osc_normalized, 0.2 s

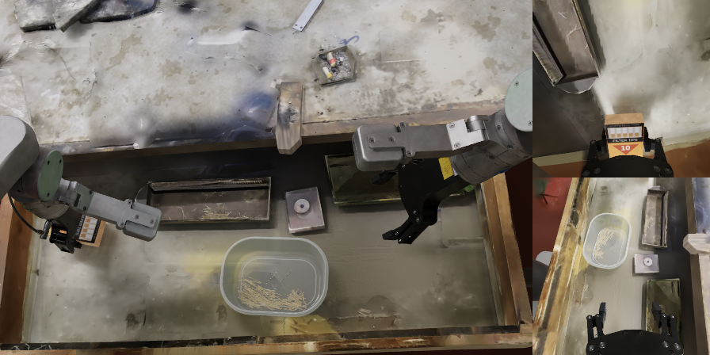R 393 -30 139, -11 59 -80, 98 18 0, 70. L 390 437 53, 4 19 -98, -99 16 -1, 51. Camera 145 1 845, 37 17 -91, 6 -99 -16

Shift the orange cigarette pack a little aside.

[0.000, 0.000, 0.000, 0.000, 0.000, 0.000, -1.00, 0.032, -0.019, -0.087, 0.020, -0.004, 0.195, -0.27]
